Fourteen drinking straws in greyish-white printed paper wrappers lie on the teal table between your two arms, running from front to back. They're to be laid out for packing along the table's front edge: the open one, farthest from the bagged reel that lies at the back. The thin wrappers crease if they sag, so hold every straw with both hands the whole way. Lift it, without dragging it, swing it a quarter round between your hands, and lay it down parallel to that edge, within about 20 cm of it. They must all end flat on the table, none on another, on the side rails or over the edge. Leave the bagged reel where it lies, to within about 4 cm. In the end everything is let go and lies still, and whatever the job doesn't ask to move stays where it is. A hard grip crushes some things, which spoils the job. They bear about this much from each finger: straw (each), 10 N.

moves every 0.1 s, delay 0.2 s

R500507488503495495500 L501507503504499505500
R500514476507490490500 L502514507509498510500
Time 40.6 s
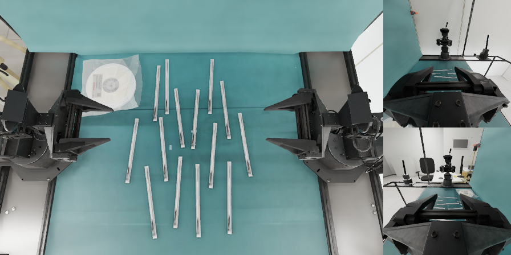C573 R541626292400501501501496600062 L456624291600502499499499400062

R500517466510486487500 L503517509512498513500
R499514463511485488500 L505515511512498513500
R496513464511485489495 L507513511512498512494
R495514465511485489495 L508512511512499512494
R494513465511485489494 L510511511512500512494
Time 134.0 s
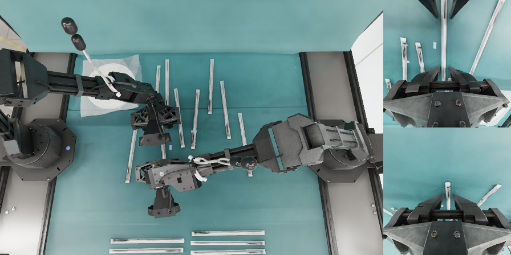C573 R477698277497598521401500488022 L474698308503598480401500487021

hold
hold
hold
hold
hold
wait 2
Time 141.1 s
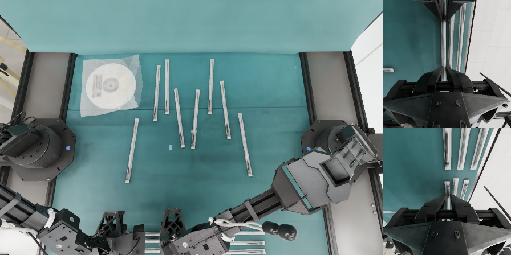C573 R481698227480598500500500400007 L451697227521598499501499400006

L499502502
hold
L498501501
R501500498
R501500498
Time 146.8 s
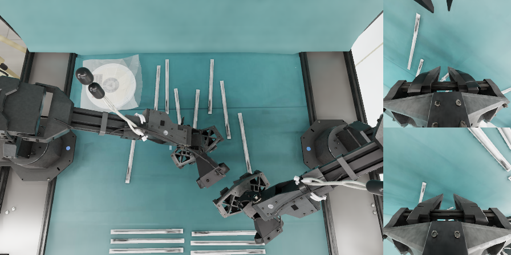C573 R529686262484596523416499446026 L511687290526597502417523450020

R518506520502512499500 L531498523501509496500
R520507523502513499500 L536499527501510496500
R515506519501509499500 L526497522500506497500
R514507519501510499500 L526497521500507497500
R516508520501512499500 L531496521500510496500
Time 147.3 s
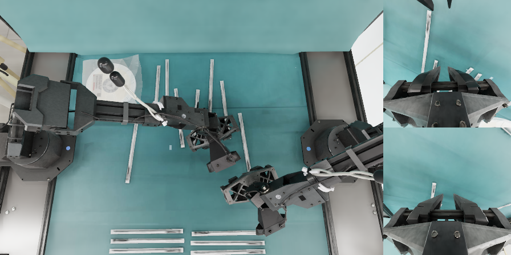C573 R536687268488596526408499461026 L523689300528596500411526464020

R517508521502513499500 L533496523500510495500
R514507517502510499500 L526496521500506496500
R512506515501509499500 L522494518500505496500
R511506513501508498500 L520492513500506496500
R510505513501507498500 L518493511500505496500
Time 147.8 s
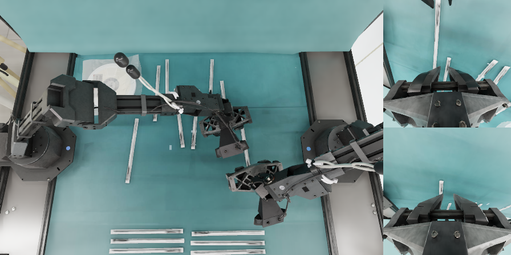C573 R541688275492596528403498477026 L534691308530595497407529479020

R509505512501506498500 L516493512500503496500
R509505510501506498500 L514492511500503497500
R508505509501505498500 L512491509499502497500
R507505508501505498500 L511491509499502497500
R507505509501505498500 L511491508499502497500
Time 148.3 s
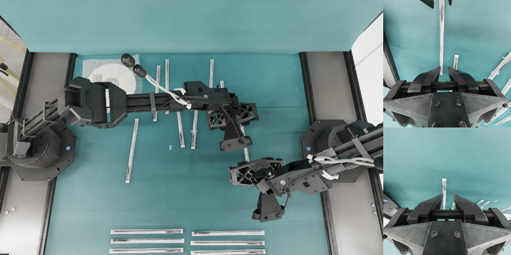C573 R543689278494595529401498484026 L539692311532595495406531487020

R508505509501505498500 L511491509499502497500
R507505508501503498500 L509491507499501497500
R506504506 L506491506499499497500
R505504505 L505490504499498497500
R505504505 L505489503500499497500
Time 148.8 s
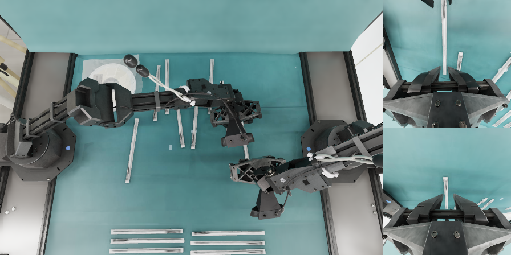C573 R544689279495595530401498488026 L541692313532595494406531491020

R504504504 L505490503
R505505505 L505489503500499497500
R503504503 L504491503
R502503502 L502494503
R502503502 L502494502
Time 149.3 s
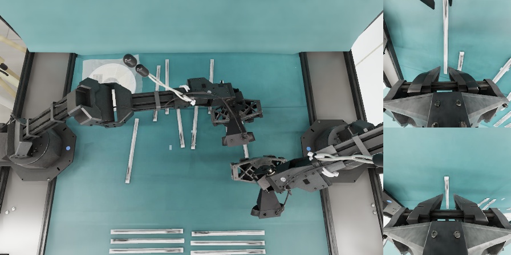C573 R545689280496595530401499489026 L542691314533594494406533491020

R501502501 L501496500
R501502501 L501495500
L501496500
L500496499
L500496499
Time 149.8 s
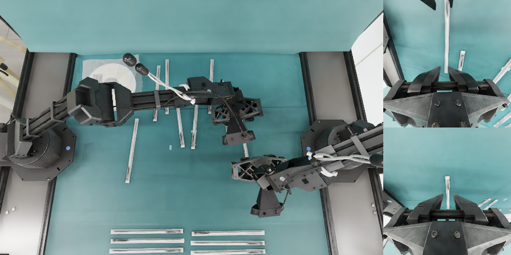C573 R546690280497595531401500490027 L542691314534594494406533490020

L501496499
L500496499
L500497499
L500497499
L500498499
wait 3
L499502500
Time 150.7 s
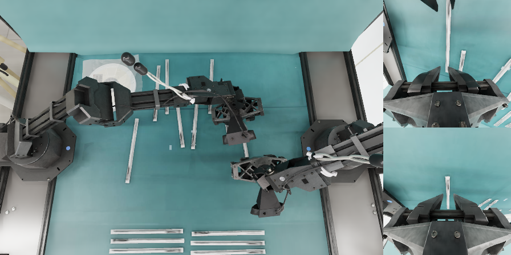C573 R545690280497595531401500490027 L542690314535594494406534490020

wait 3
R500506501 L501507500
R501512501 L501512501
R501513501500501500500 L501515501
R501512501 L500518501
R500510501 L498522500
R500509501 L497524500
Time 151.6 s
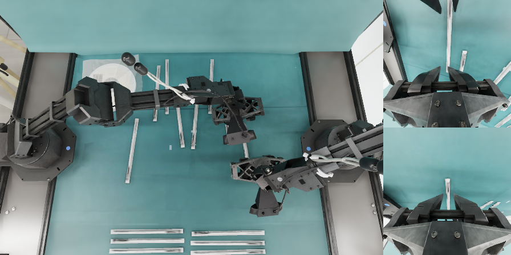C573 R546693281497595530400500490027 L543689314537593495407536490020

R501509501 L497527500499501503500
R500509500 L497528500499501503500
R501508500 L496529500500501503500
R501505500 L496525501500501503500
R500502500 L496522501500501503500
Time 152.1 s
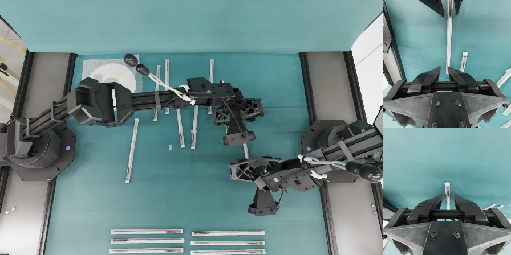C573 R545697281497595530400500491027 L544692314537593494408537490020

L496521501500500504500
L496520501500500503500
L496519501500500503500
L497517500
L497515501
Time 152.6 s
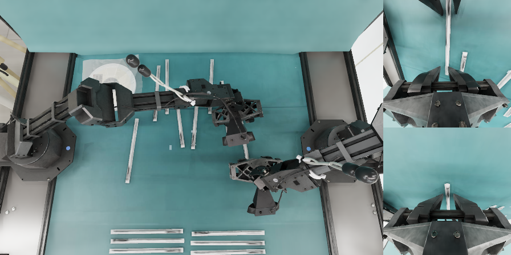C573 R545698281497595530400500491027 L544694314537593494407536490020

L498509500
L499504501
hold
hold
hold
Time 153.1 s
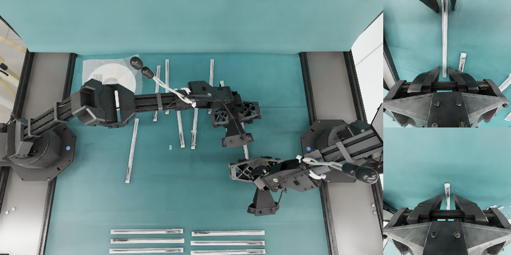C573 R545698281497595530400500490027 L543697314535594494407534490020

L500502500
hold
L500502501500500500491
L500503500500501500491
R500499500500500500481 L500503501500500500490
R500499500500500500481 L500502501500500500495
R501500500500500500490
R501500500
hold
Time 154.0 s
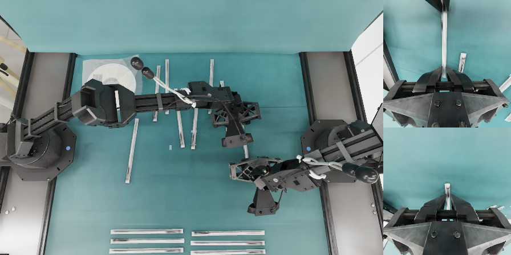C573 R546698281497595531400500490007 L543698314535594494406534490008

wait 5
R499485500 L500486501
R500471500 L500470501
R499474499 L501471500
R496484498 L502476500
R496493498 L503479500
R495495497 L504479500
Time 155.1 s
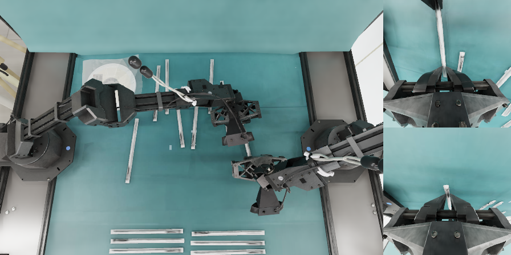C573 R547693282498595531400501491007 L542696314532594493406532490007

R494495497 L503480500
R494495497 L504480500501500497500
R495496497 L504481500501500497500
R497498498 L503486500
R498499499 L503491499
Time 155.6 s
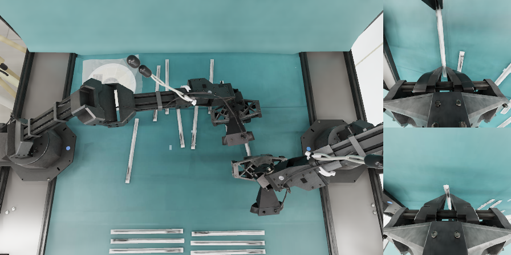C573 R546691281498595531400501491007 L542693314533594493406532490007

R498499499 L502495499
L501497500
hold
hold
hold
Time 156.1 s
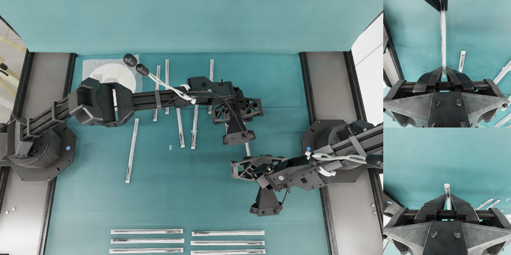C573 R546691281497595531400500491007 L543691314534594494406534490007

hold
hold
hold
hold
L499502500
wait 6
R501498497500497500500 L496499497500497500500
R502497493500493500500 L493498492499493500500
R504494485500486500500 L488494482500487500500
R506492479500481500500 L483492474501482500500
R507495475500478500500 L481493468501480500500
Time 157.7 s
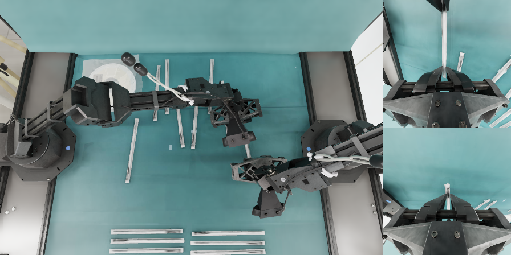C573 R545690279495595530401500483007 L540690312534594496408533481007

R507498475500478499500 L480497466501481500500
R506501484501485499500 L486501475501488500500
R505502485501487499500 L487500475502488500500
R504502484501485500500 L484502472501485500500
R504502484501486500500 L487501474501488500500
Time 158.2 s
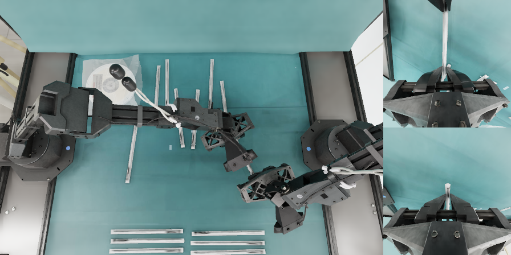C573 R547688268486595527410500456007 L533687299534594506417533456007

R504503482501485499500 L487502471501488500500
R503502483501484499500 L485502468502486501500
R502502484501486499500 L487503471502488501500
R500502482500486500500 L486502468502488501500
R498503481501485500500 L485503465501486501500
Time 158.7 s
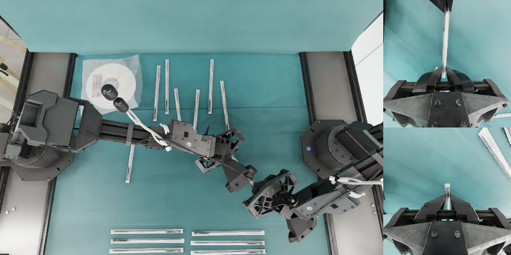C573 R548688260480595523423499436007 L527687286532594514430533437007

R498503482501486500500 L486503467501488501500
R498502481501485499500 L486503465502488501500
R497502482501484499500 L486502464502486501500
R497502483500486500500 L488502467502488501500
R498503482500486500500 L490503465502488500500
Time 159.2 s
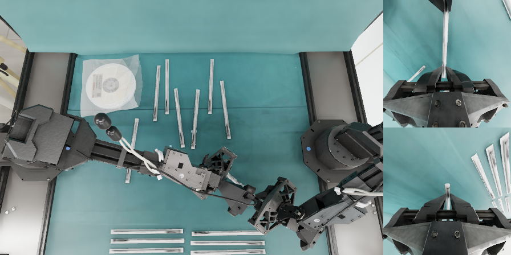C573 R547687251475595518440500420007 L520687272528594521447533422007

R497503482501484499500 L490505464502486501500
R497503484501486499500 L492508468502488501500
R496503484501486500500 L492510466502487502500
R495503484501484500500 L491512464502485502500
R495502487501486500500 L492512470502487502500
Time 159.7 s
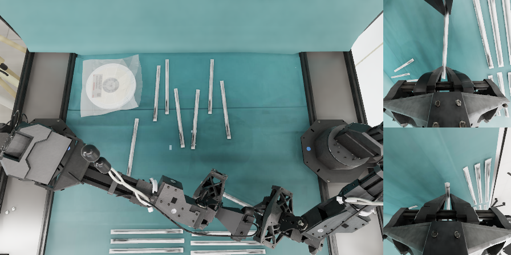C573 R546688243472595512460500408007 L515684257523594526465533412007

R494506487500486500500 L492517467502487502500
R494511487500485500500 L493520467502485502500
R495510489500487500500 L494521472502487502500
R495509490500487500500 L495520475503488501500
R495508493501488500500 L495519477503489501500
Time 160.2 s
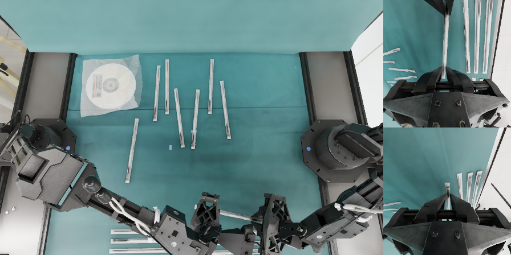C573 R545689237470595505482500402007 L512685243516594529485532406007

R494508494500489500500 L495519479502489502500
R495507496500492500500 L496518484502491502500
R496510499500496500500 L498520491502495501500
R497511501 L499521497502499501500
R498512503 L500522501
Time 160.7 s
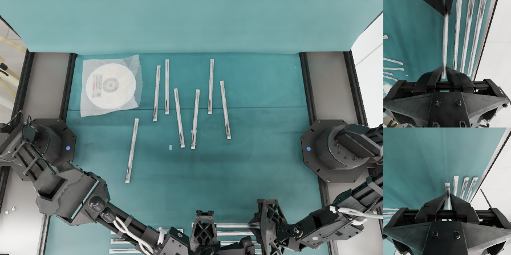C573 R543692233469595500500500400007 L510688234511594531501532405007

R498512504 L500522502503500502500
R499512505 L500524503503500502500
R499512505 L501523504503500501500
R500511507 L501521503
R500508506 L501519504
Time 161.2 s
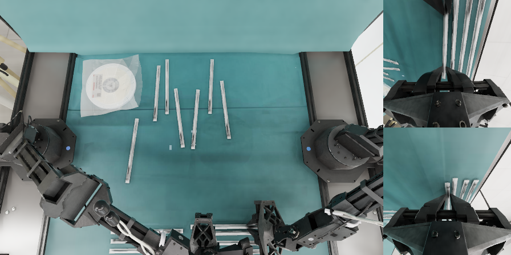C573 R543696232469595499501499400007 L509692232510594532501532405007

R500506507 L500517505503500501500
R499504506 L500516506503500502500
R500504506 L500516506503500502500
R500504506 L500516505503501502500
R500504507 L501515506503500501500
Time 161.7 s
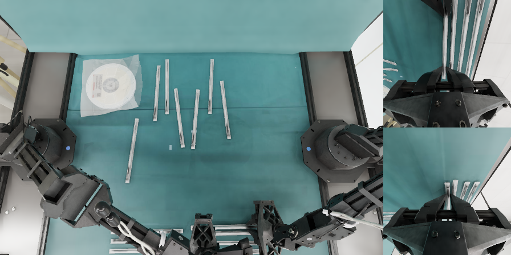C573 R543697232469595499501499400007 L509693232511594531502531405007

R500504506 L501509503
R500503505 L501506503
R500501503 L501503501
R501501502
hold
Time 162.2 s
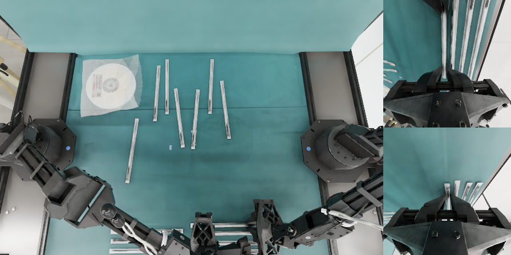C573 R543698233469595500500500400007 L509697233510594534501534406007

hold
hold
R499500500500500500514 L500498500500500500514
R499500500500500500514 L500499500500500500514
R500500499500500500509 L500499500500500500509
hold
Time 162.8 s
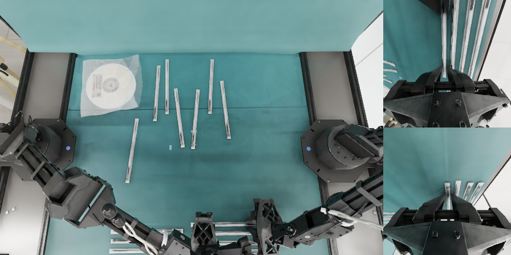C573 R542698234469595500500500400020 L510697233510594534501534406019

hold
R500500498
R501500498
R500489499 L500489500
R500477499 L500478500
R498472501499502500500 L495473500499503501506
R495472504498505500500 L491472501498506501506
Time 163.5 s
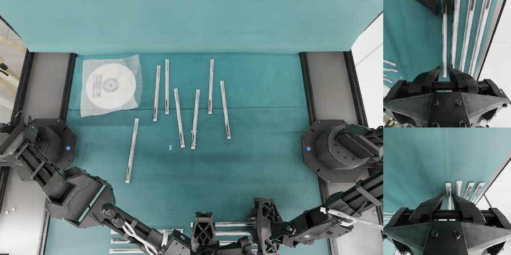C573 R543696235470595501499501400021 L509695233509593534501534406020

R490480516496511498500 L478475503496512502500
R484485527494517497500 L468479504495517503500
R485490523495514498500 L474485502496513502500
R485493524496514498500 L472490501497513503500
R483494527495514498500 L466493502497516504500
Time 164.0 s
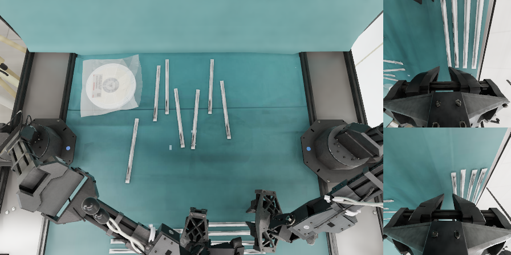C573 R540690241474596502486498401021 L503689236510595530487531406025

R483494526495513499500 L469493500497514503500
R479493528495514499500 L470493499497514503500
R478494528495514499500 L467495501498515504500
R476494529495514499500 L468496502498515504500
R474495530495514500500 L469496501498514504500
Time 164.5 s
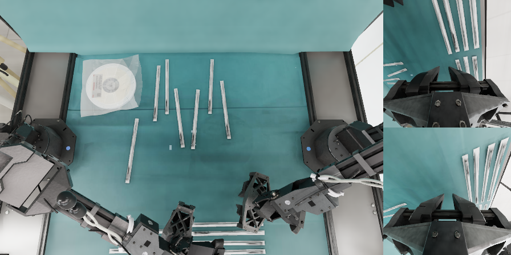C573 R534689252478598501466494406021 L491688238509596526467527410025

R473497530495514499500 L469496502498514505500
R471497531495514499500 L469497503498515505500
R470497532495514499500 L470498504499515505500
R468496531495514500500 L471498504499514505500
R467497530495513500500 L471499504499514505500
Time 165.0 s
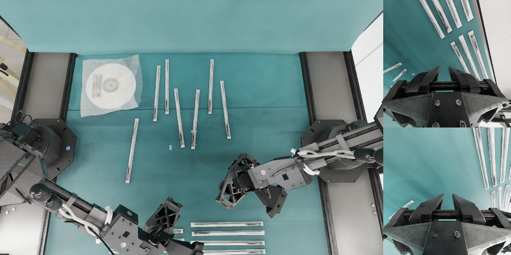C573 R524688266480598499447489416021 L480687241508597522447523418025

R477497519496509500500 L479499502499510503500
R476496520496509501500 L480499503500509503500
R472496522496510501500 L479500505500511504500
R466495527496512501500 L476500507500513505500
R476496521497509501500 L481501503500509504500
